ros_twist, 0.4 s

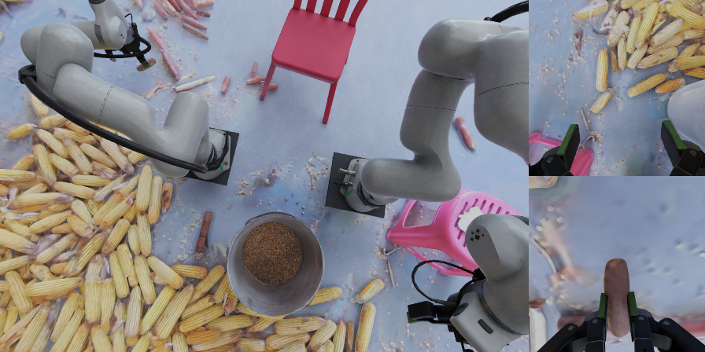R -442 -776 76, 3 2 -100, -70 -71 -3, 25. L 348 386 503, 45 -1 -89, 0 -100 1, 91. Camera 212 -40 1145, -20 -4 -98, -21 98 0

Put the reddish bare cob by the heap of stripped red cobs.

right_twist: {linear: {x: -0.013, y: -0.002, z: -0.059}, angular: {x: -0.01, y: 0.02, z: -0.02}}
right_gripper: {position: 0.000}
left_twist: {linear: {x: 0.000, y: 0.000, z: 0.000}, angular: {x: 0.00, y: 0.00, z: 0.00}}
left_gripper: {position: 0.091}
